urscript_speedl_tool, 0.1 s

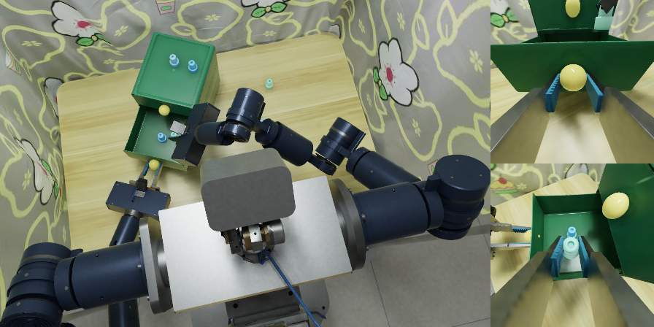R -202 1035 358, -60 76 25, 35 -3 94, 18. L -274 1112 286, 22 29 93, 97 1 -24, 31. Camera 1227, 0 97 26, 100 0 0

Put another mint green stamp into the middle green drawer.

speedl(in_tool([-0.081, -0.027, 0.195, 0.16, 0.01, -0.05]), a=5) # right
rq_move(255) # right
speedl(in_tool([0.000, 0.000, 0.000, 0.00, 0.00, 0.00]), a=5) # left
rq_move(255) # left
